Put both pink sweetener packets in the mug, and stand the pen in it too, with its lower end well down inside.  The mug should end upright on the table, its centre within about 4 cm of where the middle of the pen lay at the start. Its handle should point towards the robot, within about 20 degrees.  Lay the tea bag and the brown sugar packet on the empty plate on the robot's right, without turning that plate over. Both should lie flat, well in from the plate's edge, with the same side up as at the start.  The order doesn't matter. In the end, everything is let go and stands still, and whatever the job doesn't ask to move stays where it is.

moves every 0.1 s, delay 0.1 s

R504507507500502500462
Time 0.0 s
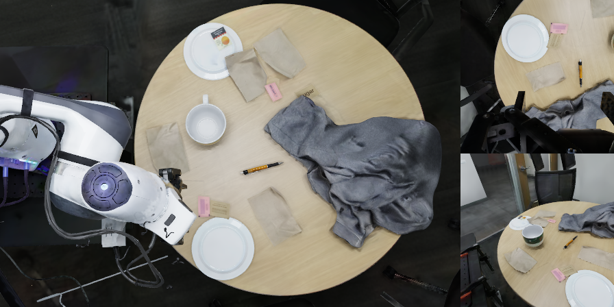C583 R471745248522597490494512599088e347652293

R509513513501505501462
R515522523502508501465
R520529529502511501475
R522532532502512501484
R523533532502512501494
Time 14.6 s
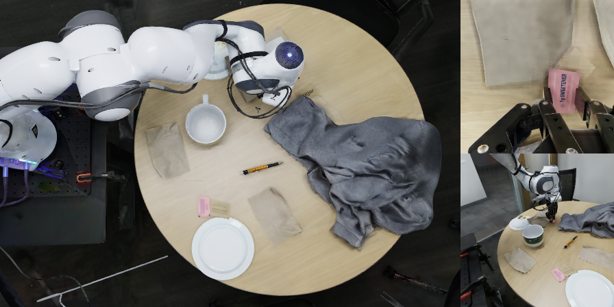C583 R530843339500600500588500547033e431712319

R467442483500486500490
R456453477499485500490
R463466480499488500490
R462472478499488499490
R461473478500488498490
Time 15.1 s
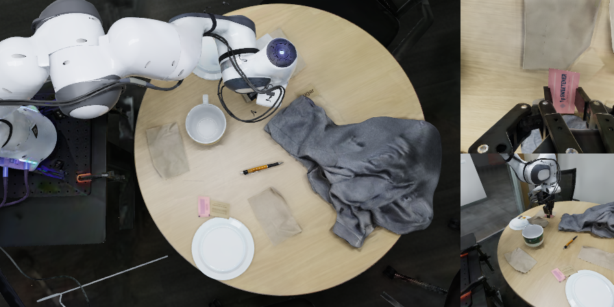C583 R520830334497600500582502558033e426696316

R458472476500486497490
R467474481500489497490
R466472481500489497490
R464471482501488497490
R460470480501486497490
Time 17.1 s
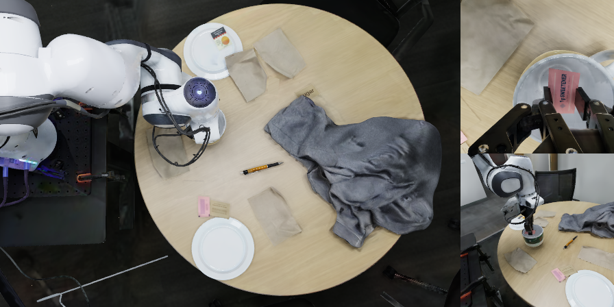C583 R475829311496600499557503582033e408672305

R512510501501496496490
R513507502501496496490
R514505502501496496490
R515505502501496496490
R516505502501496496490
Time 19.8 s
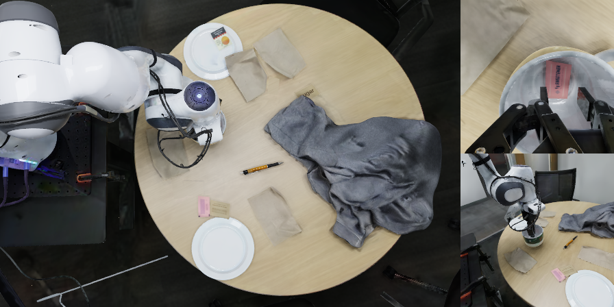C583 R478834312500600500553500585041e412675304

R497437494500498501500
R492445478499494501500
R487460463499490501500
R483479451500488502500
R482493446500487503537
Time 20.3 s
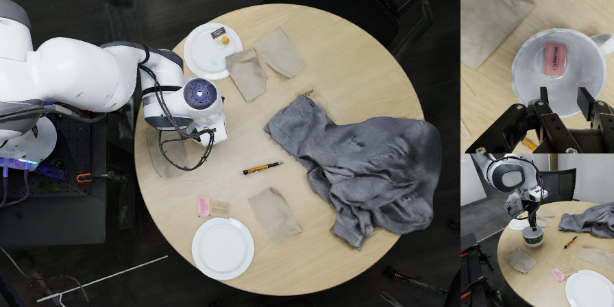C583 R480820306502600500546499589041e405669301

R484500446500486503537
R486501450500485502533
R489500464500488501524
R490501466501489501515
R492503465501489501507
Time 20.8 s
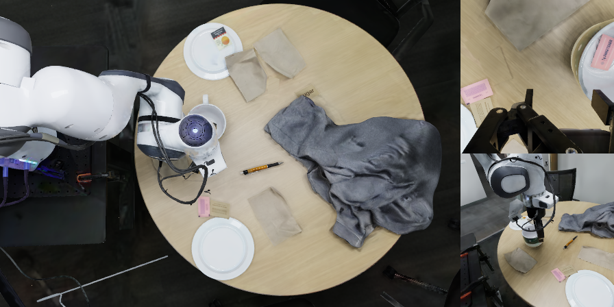C583 R477821287500600499533501595078e403668294

R492504459501488500500
R493504466501490500500
R495507465501489500500
R496509465501488500500
R497511460501486500500
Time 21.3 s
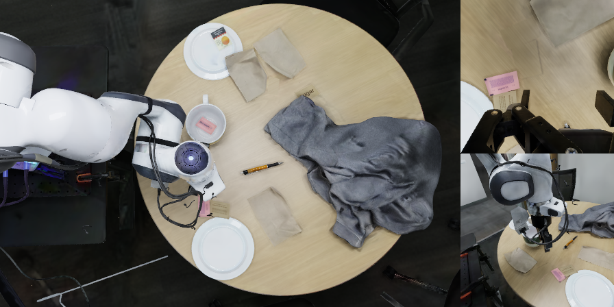C583 R474823272499600499520501598078e403669288

R500509467501489500500
R502515467501490499500
R503520470501490499500
R503523471501490499500
R503523473501491500500
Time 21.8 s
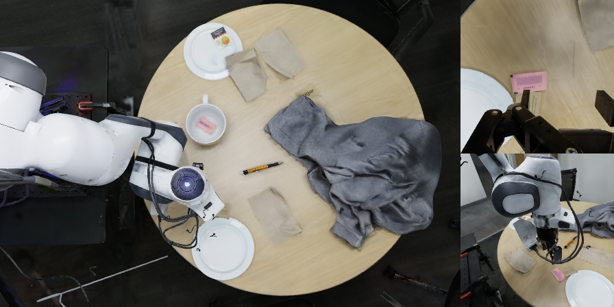C583 R471828259499600499507501600078e405672281

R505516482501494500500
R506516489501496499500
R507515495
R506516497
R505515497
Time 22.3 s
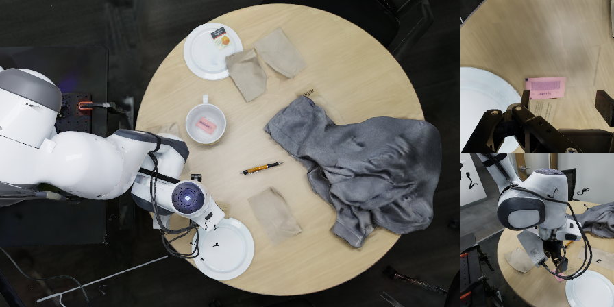C583 R471834254499600499503501600078e409676277

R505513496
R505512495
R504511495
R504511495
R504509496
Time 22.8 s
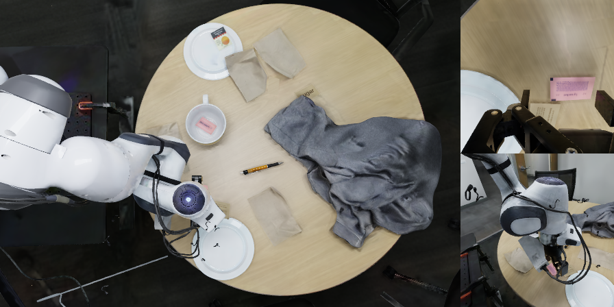C583 R471838254499600499502501600078e411679276

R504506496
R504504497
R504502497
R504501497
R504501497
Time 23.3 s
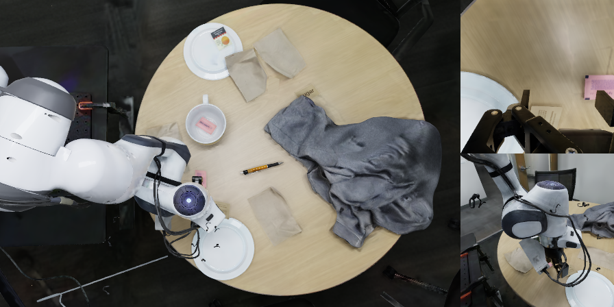C583 R472839253499600499502501600078e412680275

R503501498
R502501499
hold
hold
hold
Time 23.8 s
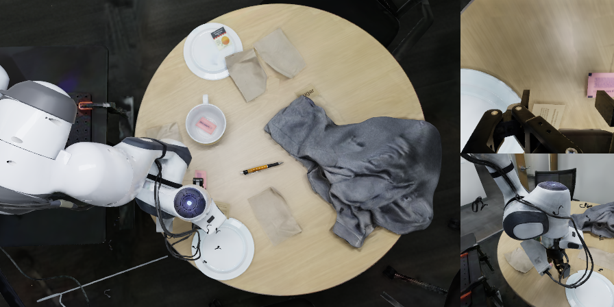C583 R472840252500600500502500600078e413681275

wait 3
R499500510
R498501519
R497501531
R495502541
R493501544499500501500
R492500540
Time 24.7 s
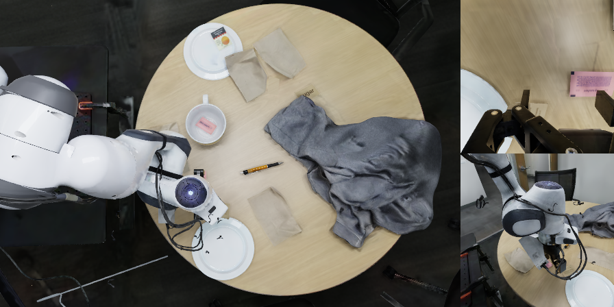C583 R473841262500600501499499600078e414681277

R492499531
R492503517
R492506506
R492509499499503500500
R493509497499503500500
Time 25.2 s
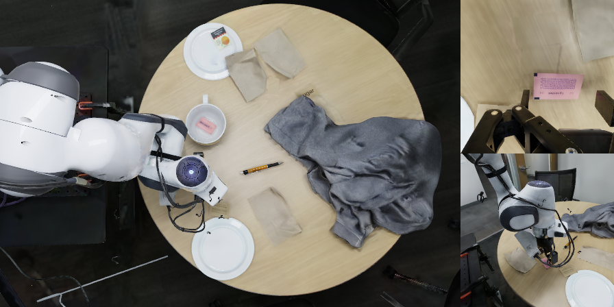C583 R473843271500600501498499600078e416682282

R494509497499503500500
R495509498499503501500
R496507497
R498506497
R499506497
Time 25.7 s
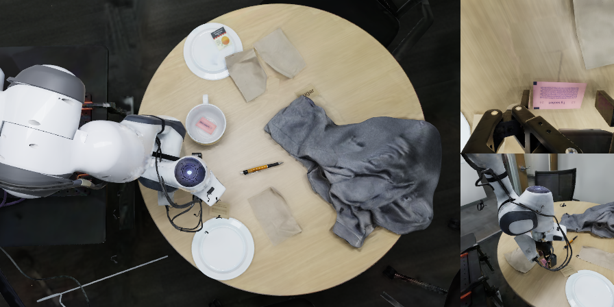C583 R471846271500600501498499600078e417684281

R500506497
R500506497
R500504496
R499503496
R499501496
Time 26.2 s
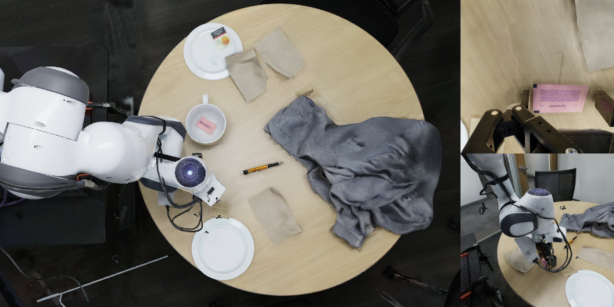C583 R472848271500600501498499600078e418685281

R499501497
R499500497
R499500497
R500500498
hold
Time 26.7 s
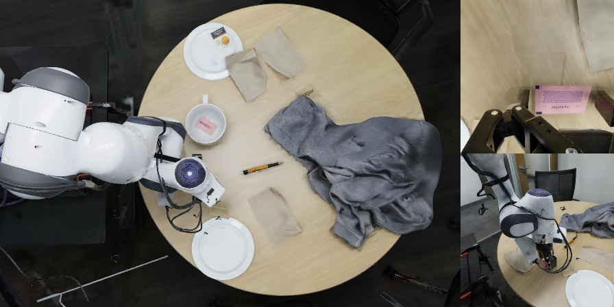C583 R471848270500600501500499600078e418685281

hold
hold
hold
hold
hold
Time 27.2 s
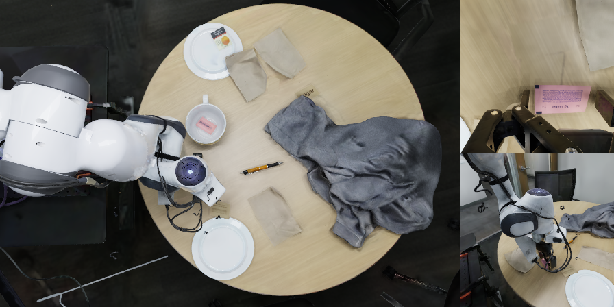C583 R471848270499600500501500600078e419685282

hold
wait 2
R499500500500499500494
R499500500500499500494
R499500500500499500490
R499500500500499500494
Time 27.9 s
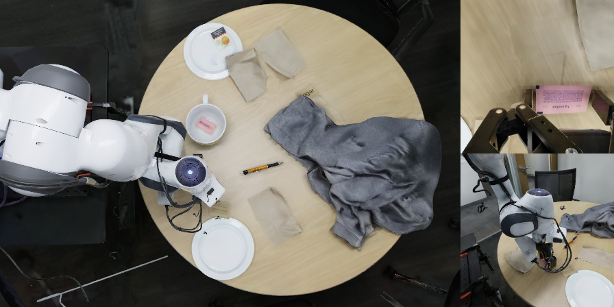C583 R471848270499600500501500600071e419685282

R499500500500499500490
R499500500500499500494
R499500500500499500480
R499500500500500500482
R499500500500500500483
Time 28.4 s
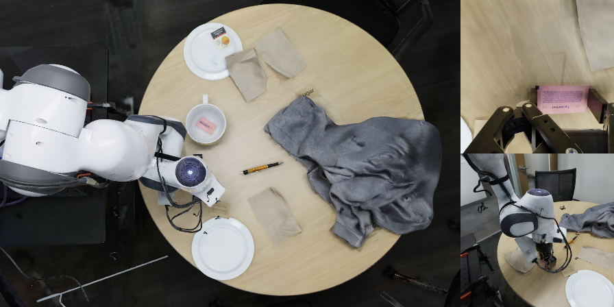C583 R471848270499600500501500600062e418684282

R499500500500500500483
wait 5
R499489500
R499478500
R500458505500499500490
R499439510500498500490
R497429529500496501490
R494427546501495501490
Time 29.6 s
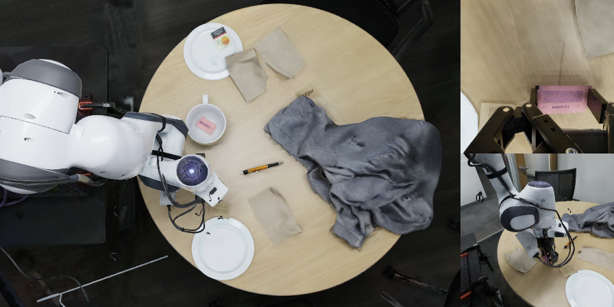C583 R475838271501600499499501600062e414679285

R493431560501495502490
R492437567501497502490
R491448561500498502490
R491457552
R490464544500499502490
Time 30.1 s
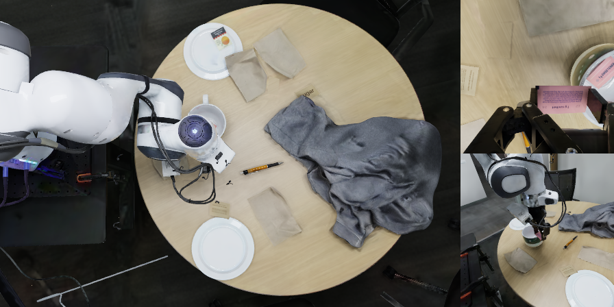C583 R478818294501600500491500600062e402667294

R490474529
R491488529
R492499533500500502490
R493506537
R494521530
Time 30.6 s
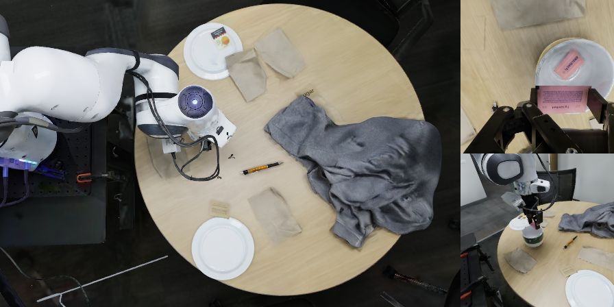C583 R478814307501600501489500599062e399665299

R496532520
R500539510
R502539504
R504534500
R505527499
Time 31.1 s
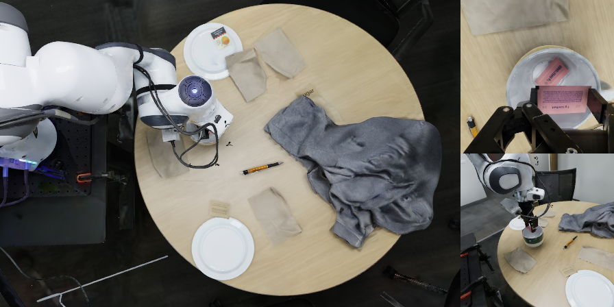C583 R476826313499600501489499599062e406670301

R505520498
R505515499
R505512499
R504511499
R504510499
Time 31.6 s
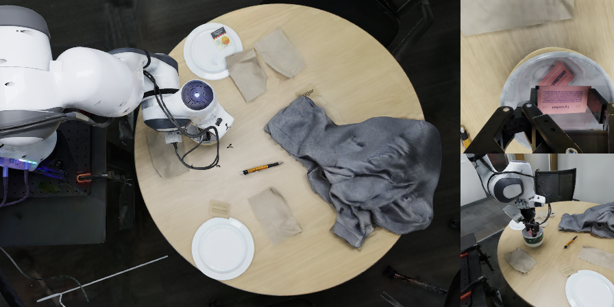C583 R476832313499600501489499599062e411674301

R503510499
R503509499
R503506499
R503504499
R503501498
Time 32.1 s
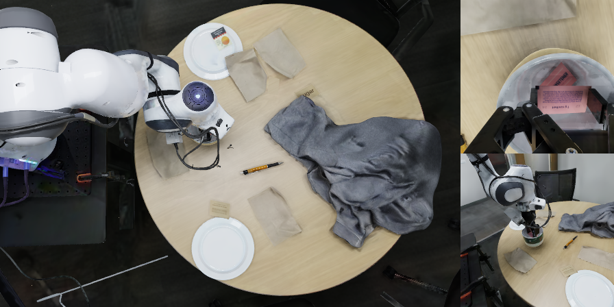C583 R476835313499600501489499599062e413676302

R502500498
R502500499
hold
hold
hold
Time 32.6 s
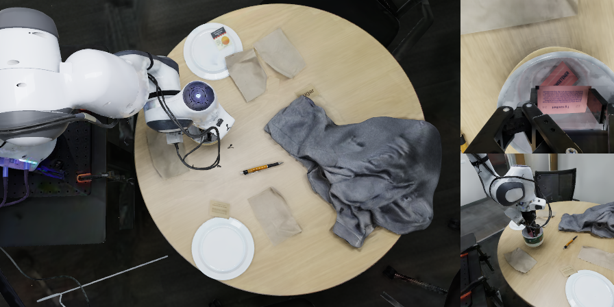C583 R477835312500600500489500599062e413676302

hold
hold
hold
R500500500500499500514
R500500500500499500509
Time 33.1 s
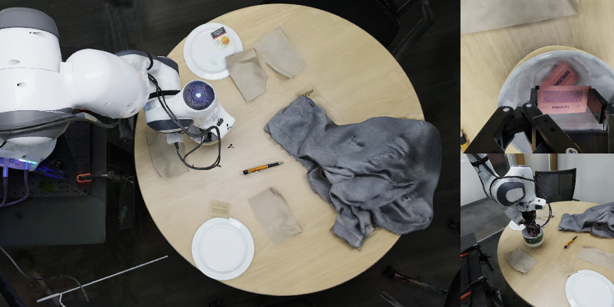C583 R477835312500600500490500599062e414676302

R500499500500499500509
hold
R499489501
R499478500
R502459497500499499500
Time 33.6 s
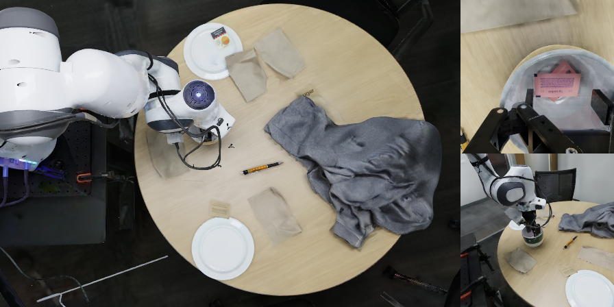C583 R478835312500600500489500599070e412675302

R503442495500498498500
R510448484501497495500
R515462475502495493500
R517479467503495492500
R510491474503496495500
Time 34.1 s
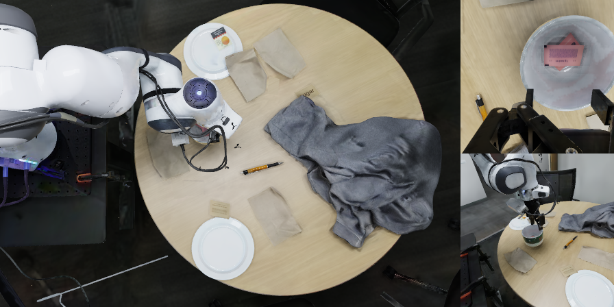C583 R486821307508600500486502599070e407670299

R514498475503496494463
R520501477504495493463
R528503475504495491467
R523504479504496493476
R527506477504496493486
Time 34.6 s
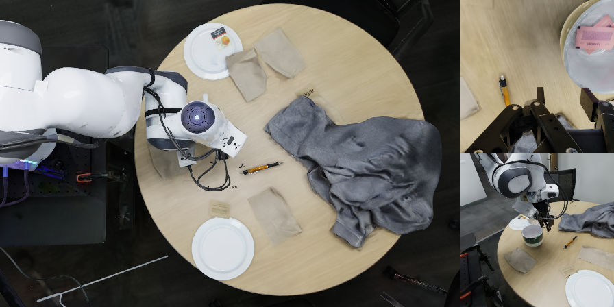C583 R493820296518598502482501598039e408672292

R530508477504495492495
R535508473504495490500
R528508479503496492500
R527514479503496493500
R527518481503496494500
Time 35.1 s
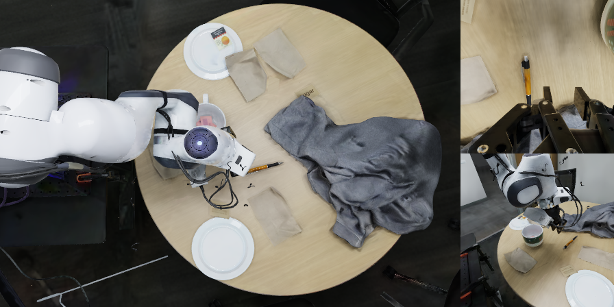C583 R503823286527596505477501597034e412677284

R528520482503496494500
R526519482503497494500
R520514488503497495500
R514514493502498496500
R510513497502498498500
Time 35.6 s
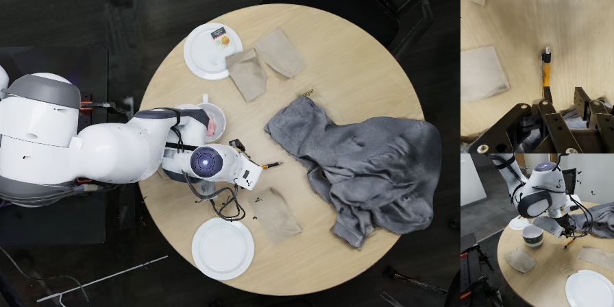C583 R510829280532595507475501597034e417685277

R508512499
R507511499
R507510498
R506509497
R505509497
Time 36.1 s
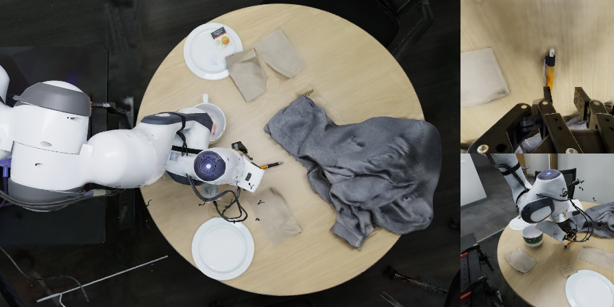C583 R511834280531595508475500597034e420689275

R505508496
R504506496
R504503496
R503501496
R502500496
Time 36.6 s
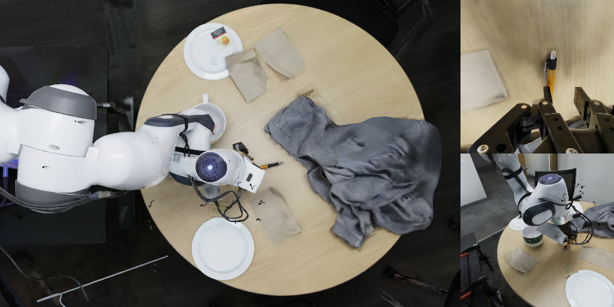C583 R512837280532595509475500597034e421691275

R502499496
R502499496
R501499497
R501499498
hold
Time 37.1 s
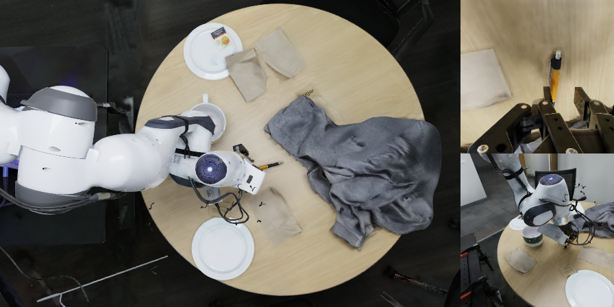C583 R512837278532594508474500597034e421692274

R501499502
R500500502
hold
hold
hold
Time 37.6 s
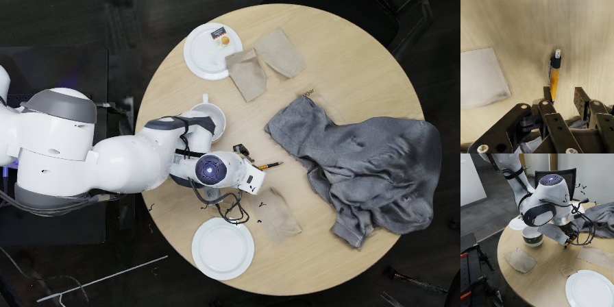C583 R512837279532594509473500596034e421692273

hold
R501505498
R502510497
R504514496
R504516495
R504514495
R504512496
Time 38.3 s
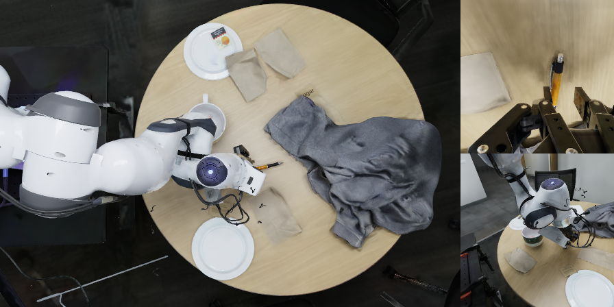C583 R513840278532594510474499596034e422695272

R503511496
R502508497
R501508497
R501508497
R501507497
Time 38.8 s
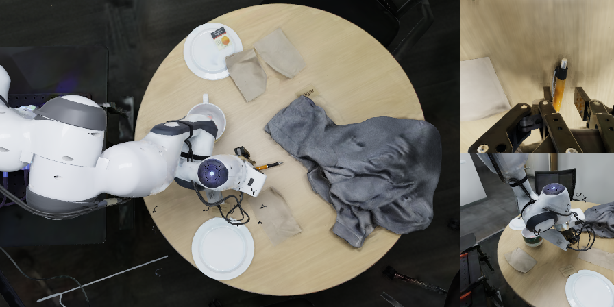C583 R513843278533594510474499597034e423698272

R501507497
R500505496
R500503496
R500502496
R500501496
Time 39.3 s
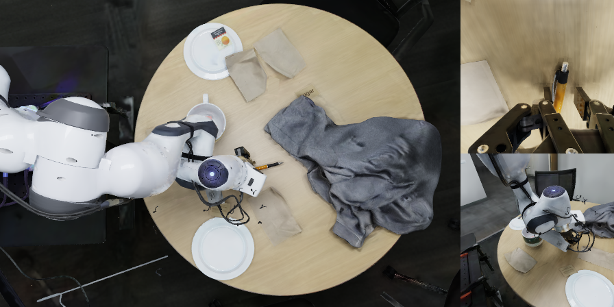C583 R514845278533594510474499597034e424699271

R500501496
R500501497
hold
hold
hold
hold
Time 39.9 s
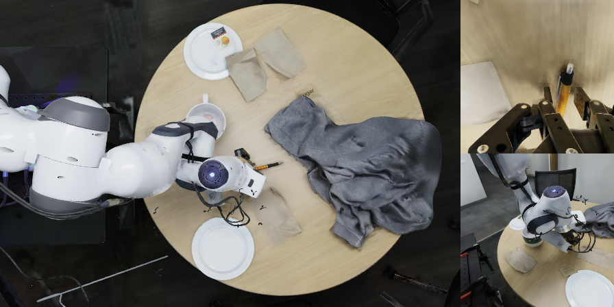C583 R514845277533594509473500596034e424699272

hold
hold
hold
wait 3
R499499500500501500466
R499499500500501500466
